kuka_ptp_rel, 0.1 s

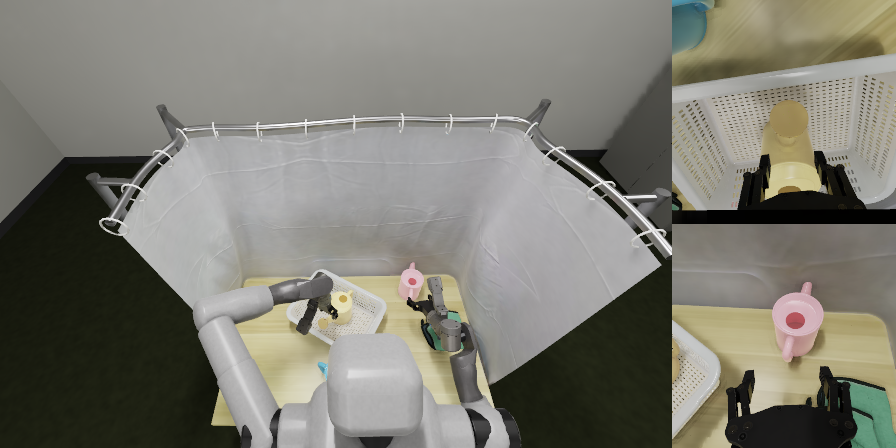R joints -9 19 -1 -125 29 61 -11, 462 -228 197, 79 12 -60, 14 -99 -1, 72. L joints -98 36 117 -96 44 -52 -38, 427 122 152, 10 -7 -99, 57 82 0, 49. Camera -95 60 1265, 66 2 -75, 1 -100 -2

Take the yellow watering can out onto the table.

L: PTP_REL {A1 0.45, A2 0.11, A3 -0.27, A4 0.19, A5 1.85, A6 -0.28, A7 1.21}
L: GRIP(50.4)
